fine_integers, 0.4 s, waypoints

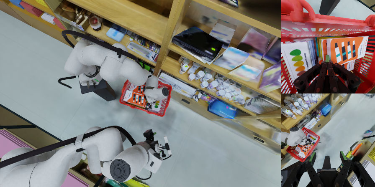R 348 -354 40, 48 0 -88, 1 -100 1, 90. L 409 -36 -463, -35 8 -93, -77 54 34, 0. Camera 287 -230 782, 6 22 -97, 96 -27 0
34785,-35415,3955,30383,172,7791,9018,40917,-3575,-46275,13380,-25057,-3503,0

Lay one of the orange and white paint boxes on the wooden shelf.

34784,-35415,3954,30384,172,7790,9080,39923,-2985,-41920,12910,-23994,-5635,3183
